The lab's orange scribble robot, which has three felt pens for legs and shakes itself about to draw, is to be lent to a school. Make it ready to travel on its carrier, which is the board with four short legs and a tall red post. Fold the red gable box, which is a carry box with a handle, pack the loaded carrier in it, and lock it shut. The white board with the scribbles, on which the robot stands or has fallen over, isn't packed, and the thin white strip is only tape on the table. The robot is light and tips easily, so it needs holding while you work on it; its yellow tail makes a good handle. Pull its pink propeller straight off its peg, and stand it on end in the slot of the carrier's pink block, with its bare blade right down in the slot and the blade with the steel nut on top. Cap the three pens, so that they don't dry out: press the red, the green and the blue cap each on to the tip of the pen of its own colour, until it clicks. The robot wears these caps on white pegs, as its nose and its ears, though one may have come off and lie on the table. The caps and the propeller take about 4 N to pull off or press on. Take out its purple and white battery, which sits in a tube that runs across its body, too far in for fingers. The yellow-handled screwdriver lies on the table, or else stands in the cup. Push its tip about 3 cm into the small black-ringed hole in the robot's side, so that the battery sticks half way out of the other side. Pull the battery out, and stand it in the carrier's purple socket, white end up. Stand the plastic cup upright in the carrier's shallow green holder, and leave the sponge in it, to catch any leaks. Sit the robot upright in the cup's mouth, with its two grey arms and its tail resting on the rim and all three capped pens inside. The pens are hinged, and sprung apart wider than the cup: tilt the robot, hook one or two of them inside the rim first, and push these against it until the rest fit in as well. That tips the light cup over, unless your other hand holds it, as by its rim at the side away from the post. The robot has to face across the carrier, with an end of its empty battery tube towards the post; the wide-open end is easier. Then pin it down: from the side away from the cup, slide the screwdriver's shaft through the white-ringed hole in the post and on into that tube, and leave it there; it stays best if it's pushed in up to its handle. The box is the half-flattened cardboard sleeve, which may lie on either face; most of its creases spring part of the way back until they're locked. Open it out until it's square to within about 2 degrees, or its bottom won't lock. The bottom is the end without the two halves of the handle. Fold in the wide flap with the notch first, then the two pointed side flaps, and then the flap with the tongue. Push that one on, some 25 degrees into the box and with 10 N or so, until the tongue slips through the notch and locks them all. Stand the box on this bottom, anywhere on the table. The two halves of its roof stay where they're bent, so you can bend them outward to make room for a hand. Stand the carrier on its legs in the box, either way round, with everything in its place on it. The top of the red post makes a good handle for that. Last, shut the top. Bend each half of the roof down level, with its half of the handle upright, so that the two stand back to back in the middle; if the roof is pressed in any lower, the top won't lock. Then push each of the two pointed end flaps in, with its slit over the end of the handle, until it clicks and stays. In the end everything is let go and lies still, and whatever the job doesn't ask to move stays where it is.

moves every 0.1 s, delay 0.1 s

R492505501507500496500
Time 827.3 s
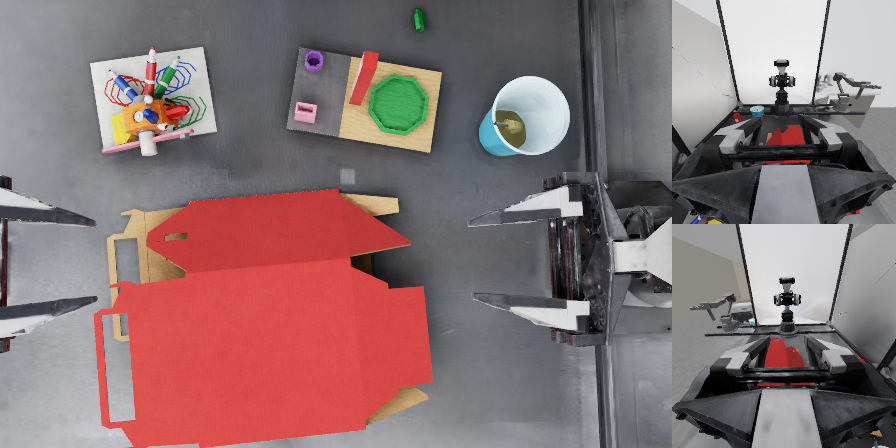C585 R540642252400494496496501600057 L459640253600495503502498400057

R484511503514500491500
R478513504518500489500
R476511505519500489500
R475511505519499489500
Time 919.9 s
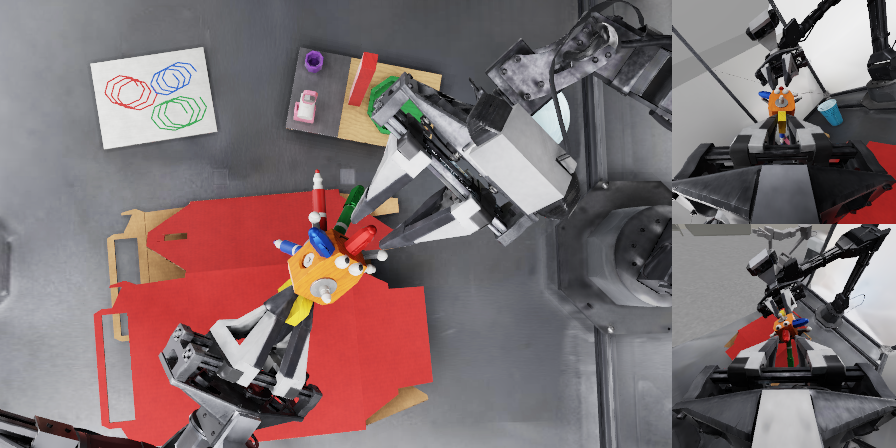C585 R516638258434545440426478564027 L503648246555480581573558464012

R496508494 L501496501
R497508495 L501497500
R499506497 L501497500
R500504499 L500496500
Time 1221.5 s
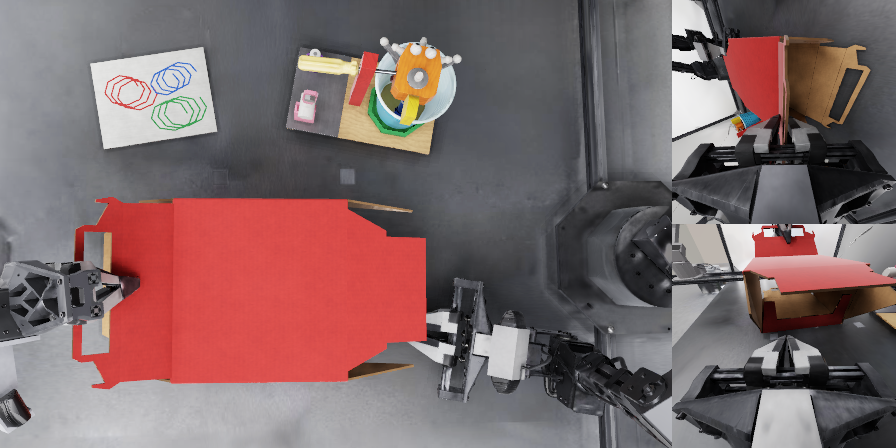C585 R530711231403520516516499599000 L458683247573568510432573498004

R502495467499502503500
R498496465499501503500
R493495464500501504500
R494497471500500503500
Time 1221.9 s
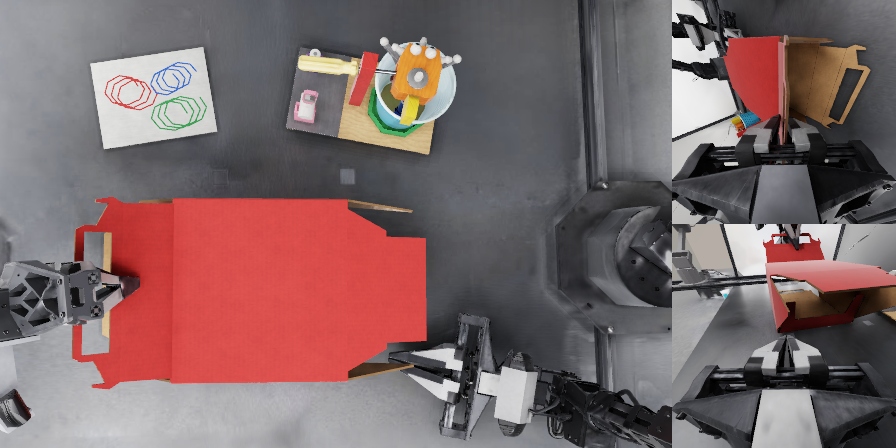C585 R530710220403516519519500598000 L458683247573568510432573498004

R486492485501500505500
R477486496501500507500
R478488510501499506500
R485492519501497504500
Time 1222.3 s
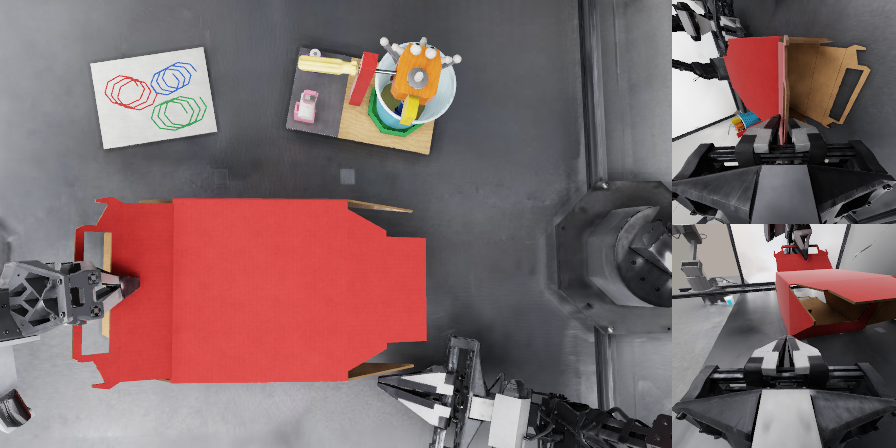C585 R526707215402511518518500598000 L458683247573568510432573498004

R490496523501495502500
R491497524500494501500
R486497522500493501500
R481496520500493501500
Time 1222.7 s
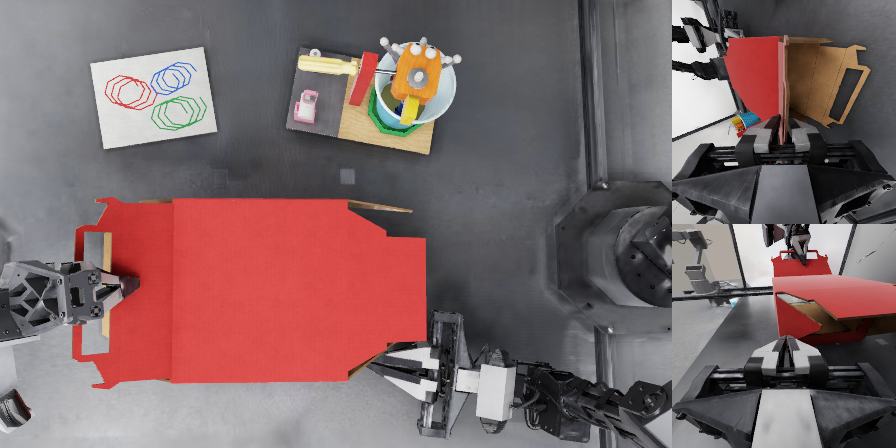C585 R522706222401508512512499599000 L458683247573568510432573498004

R479497515500492501500
R478497511499492501500
R500498511499497499500
R522501511499502498500
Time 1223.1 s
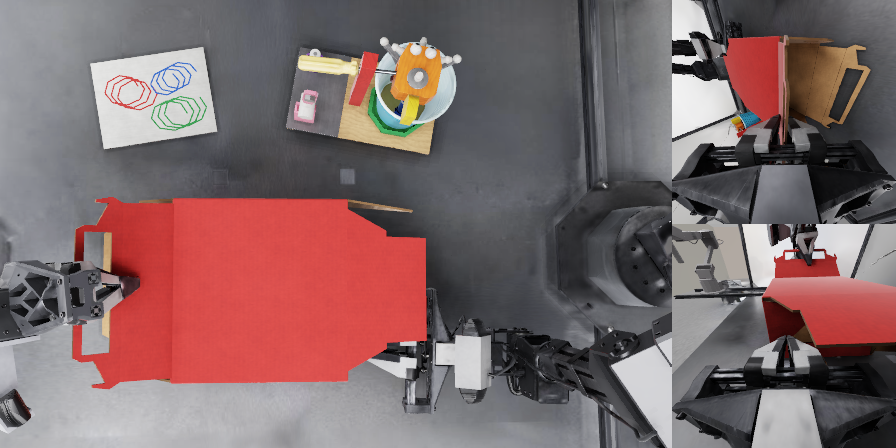C585 R516706227400509503503499600000 L458683247573568510432573498004

R527500505
R529500507500502498500
R532503515501504497500
R525501513501503498500
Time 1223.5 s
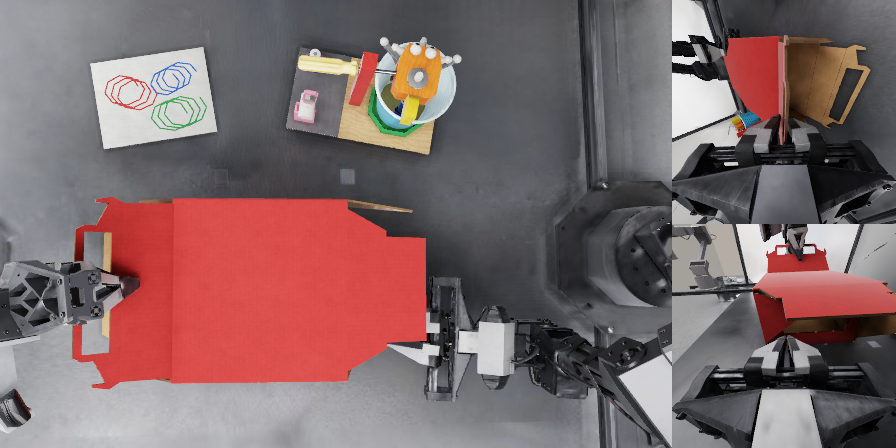C585 R525707231401512506506500600000 L458683247573568510432573498004

R515501522503501498500
R509503533505500498500
R506503539505501498500
R506504541505500497500
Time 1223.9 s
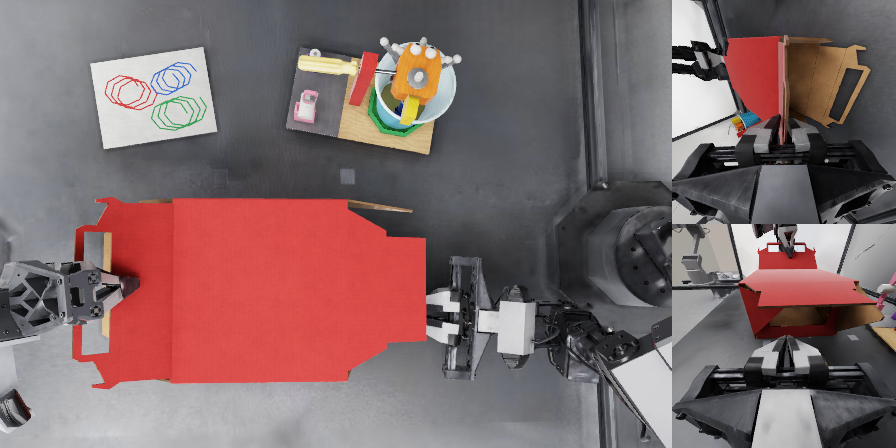C585 R530708239401514508507497600000 L458683247573568510432573498003

R506504540505499497500
R506505541505499497500
R505504540506499497500
R505503539506498497500
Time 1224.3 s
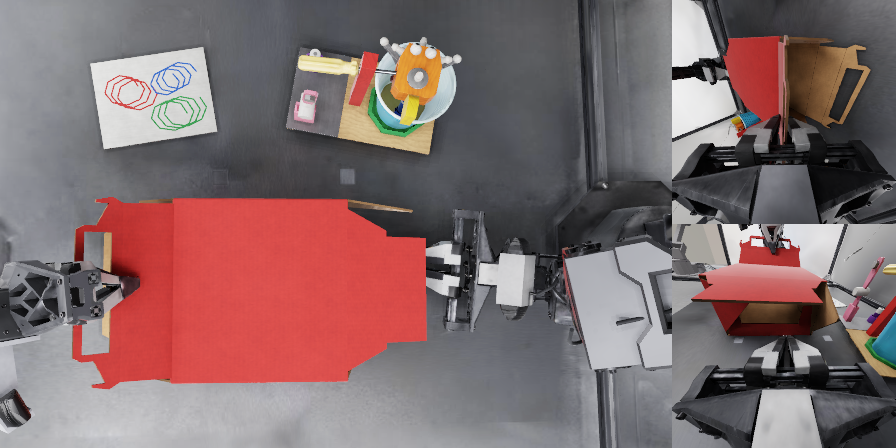C585 R530708252402515509507491599000 L458683247573568510432573498003

R505503535505498498500
R504501535506498499500
R501499534508497500500
R499498529508497501500
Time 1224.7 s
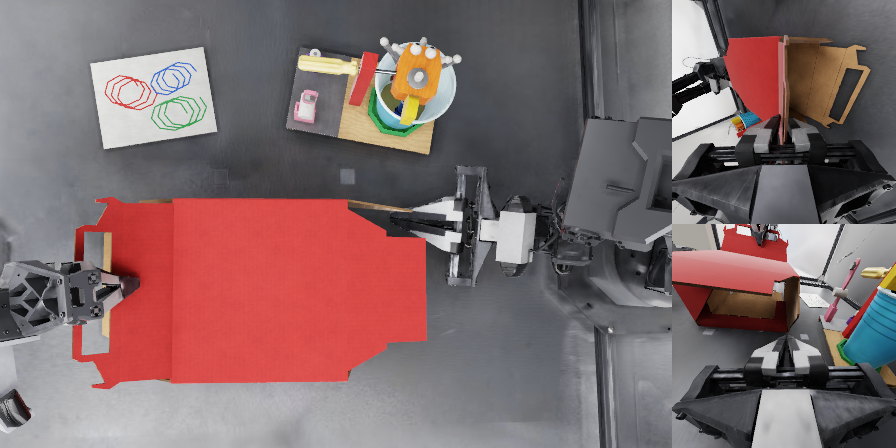C585 R532710268402517509506481598000 L458683247573568510432573498003

R488492519506498505500
R478487509504498508500
R476487496501498507500
R480489486498498506500
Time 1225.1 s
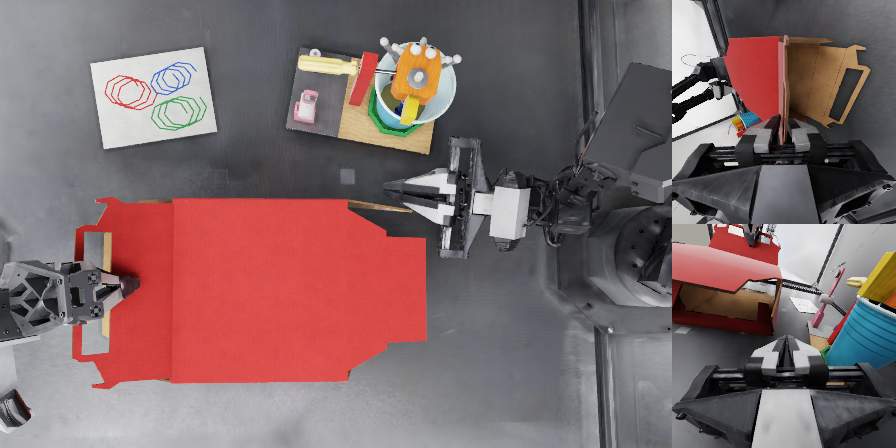C585 R528708275401512510506475597000 L458683247573568510432573498003

R484493476495497504500
R487495473493497503500
R484496475490497503500
R479496478489498503500
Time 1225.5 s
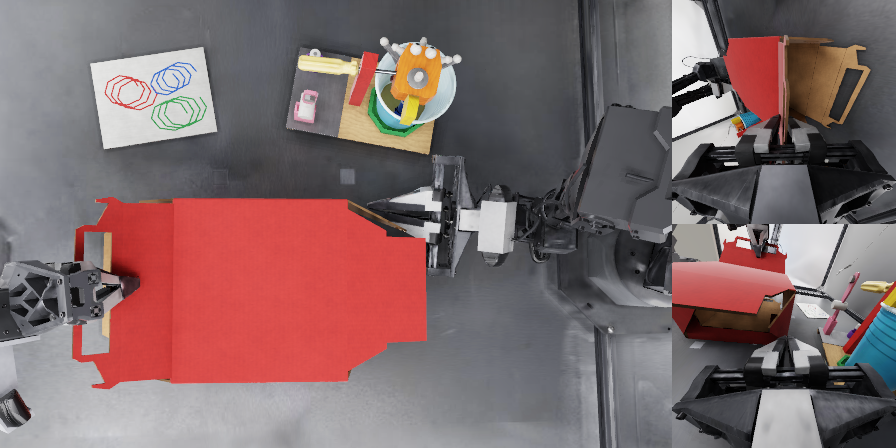C585 R524706268401510506504483598000 L458683247573568510432573498003

R475496485488498503500
R473496489488497502500
R493497491492499499500
R513498489497501496500
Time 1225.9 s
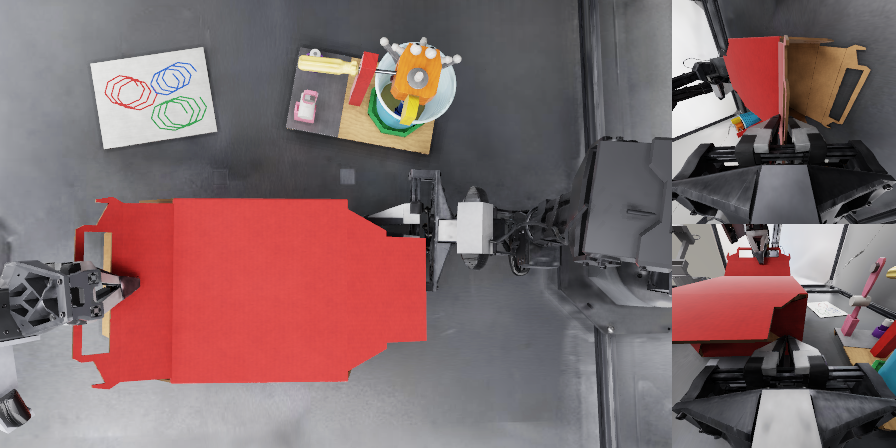C585 R517707263401510503503498600000 L458683247573568510432573498003

R524500484499502494500
R528502482499503493500
R524503479500504493500
R518503479500504494500
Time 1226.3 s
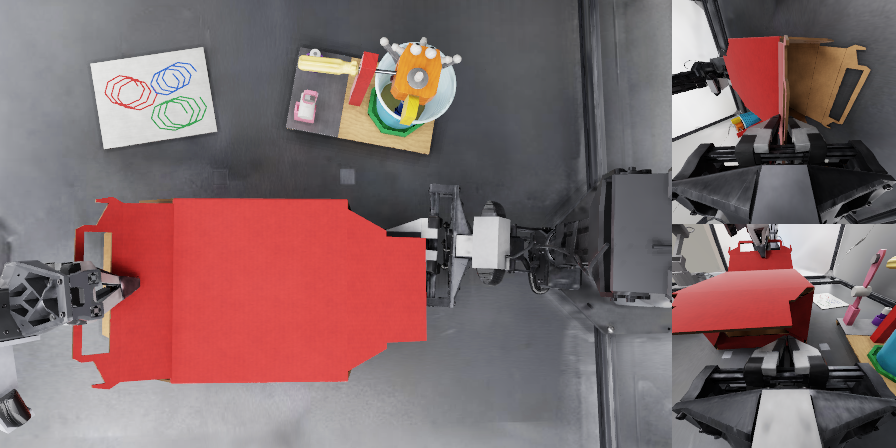C585 R524707258402517506506500600000 L458683247573568510432573498003

R513502481500504496500
R508501489500503497500
R506501492500503498500
R506501493500503498500
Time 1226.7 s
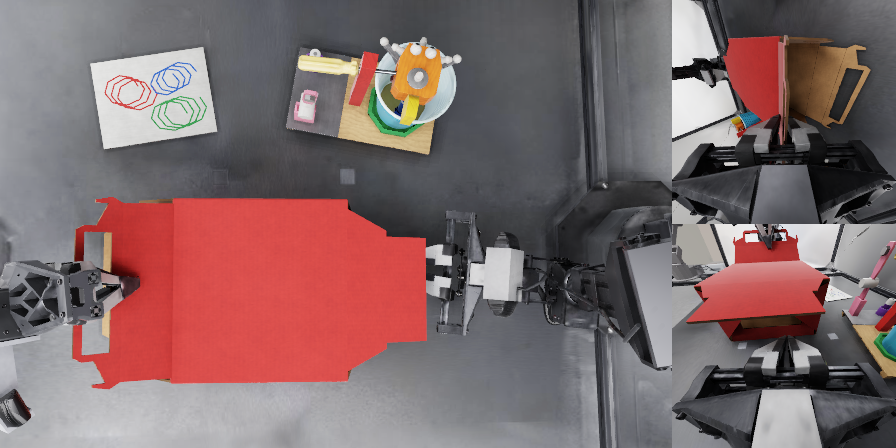C585 R528708251403522510510500600000 L458683247573568510432573498003

R506502490500502497500
R506502491500502497500
R506501493499502498500
R505501493499502498500
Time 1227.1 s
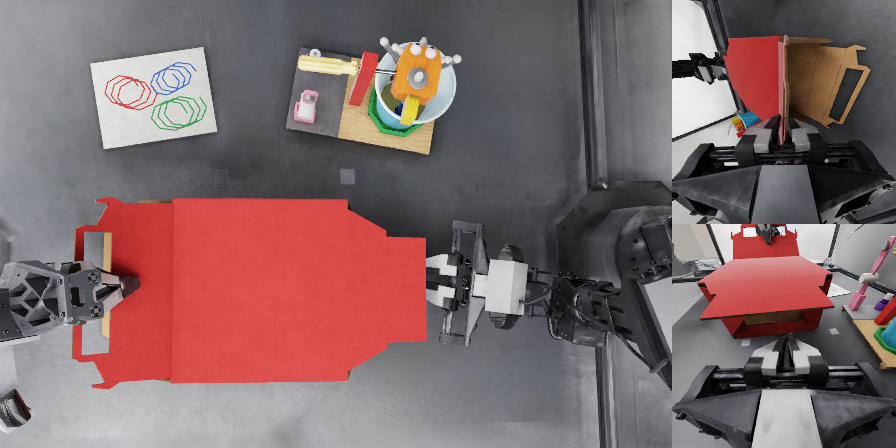C585 R530708249404525512513500599000 L458683247573568510432573498003

R505501493
R504501495500502499500
R502500497
R500499497
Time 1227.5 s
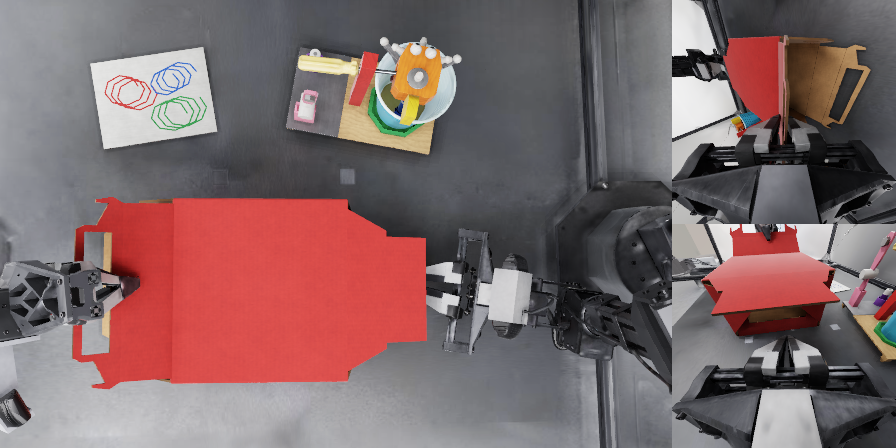C585 R532709247405526514515500599000 L458683247573568510432573498003

hold
hold
R499499498
R499499498
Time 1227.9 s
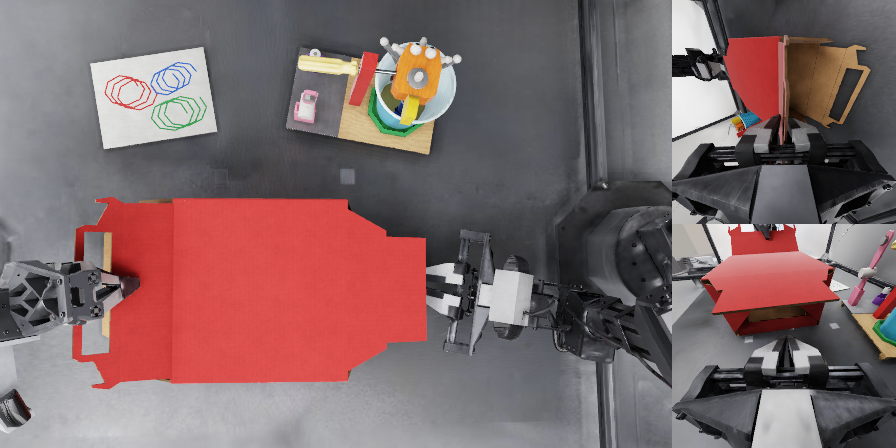C585 R532709247405527515516500599000 L458683247573568510432573498003

hold
L499502500500500501497
L497504500500499502497
L497504501
L496506500500499503497
L495509501499498504497
L494509501499498504497
L495508502499498504497
L495508503499498504497
L496508504499498504497
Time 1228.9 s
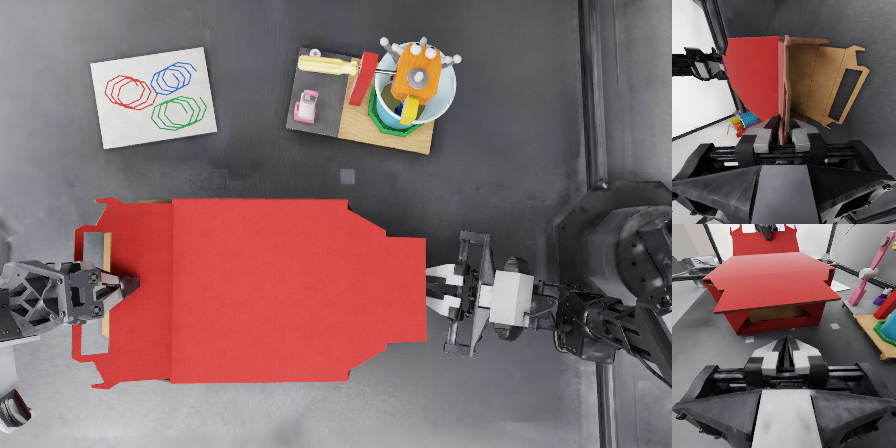C585 R532709246405527515515500599000 L458683247573568509432573498004

L496508504500498503497
L495508504500498503497
L495508504500498503497
L495508504500498503497
L495508504500498503497
L495508504500498503497
L495508504500498503497
L495508504500498503497
L495508504500498503497
L495508504500498503497
L495508504500498503497
L495508505500498503497
L495508506500498503497
L495508508500498503497
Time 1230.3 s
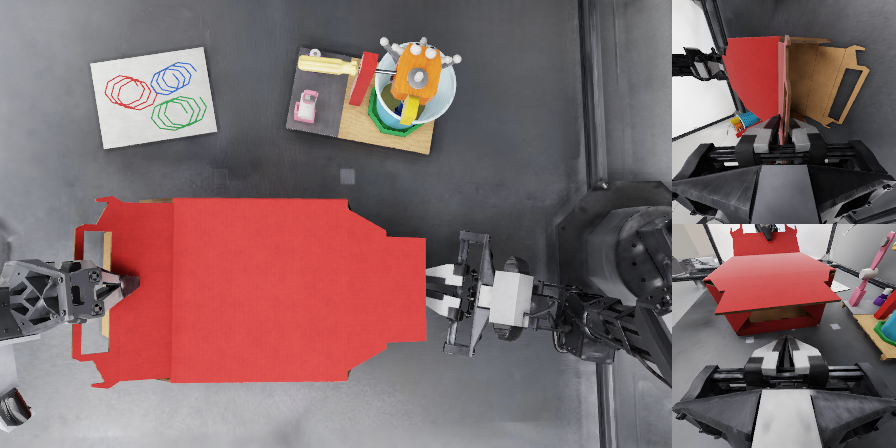C585 R532709246405526515515500599000 L458683247572568509431573498004

L495508508500498503497
L495508506499498503497
L495508505500498503497
L495508504500498503497
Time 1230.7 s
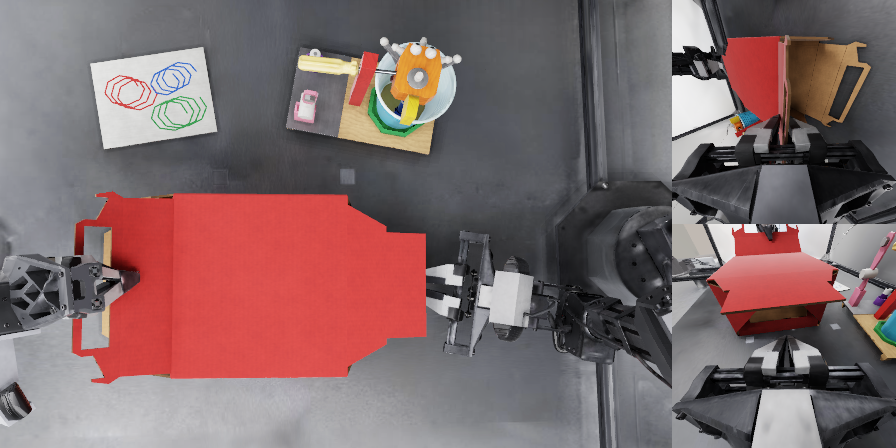C585 R532709246405526515515500599000 L458683248572569509431573498004

L495508503500498503497
L495508503500498503497
L495508503500498503497
L495508503500498503497
L495508503500498503497
L495508503500498503497
L495508503500499503497
L495508503500499503497
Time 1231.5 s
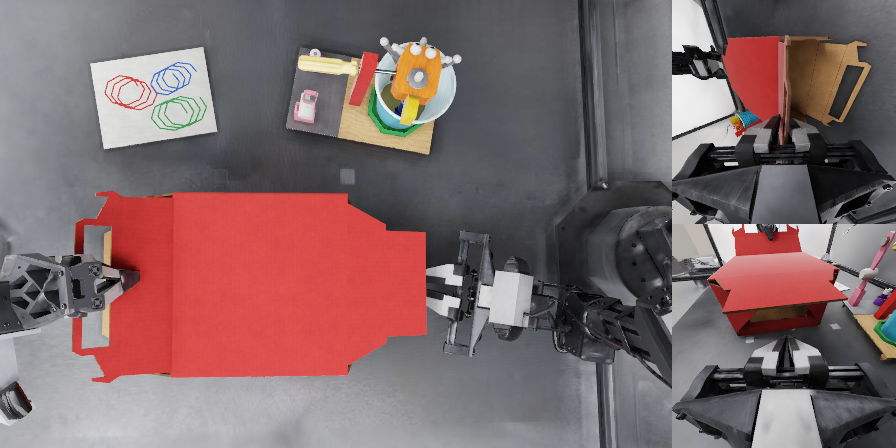C585 R532709246405526515515500599000 L458683248572568509431573498004

L495508501500499503497
L495508499500498503497
L495508497500498503497
L495508497500499503497
